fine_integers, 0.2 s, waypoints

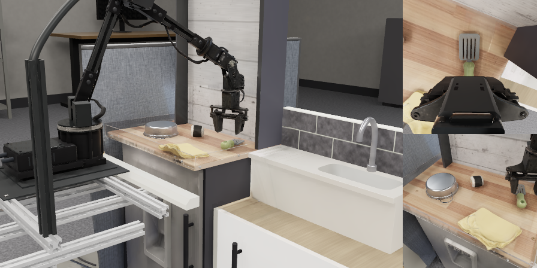R 342 -97 50, 3 -1 -100, 37 -93 2, 43. Camera -426 -921 322, 62 75 -25, 77 -64 1
34235,-9677,4961,30739,5891,419,4256

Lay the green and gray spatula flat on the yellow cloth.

34080,-9549,2561,30742,5880,366,4193
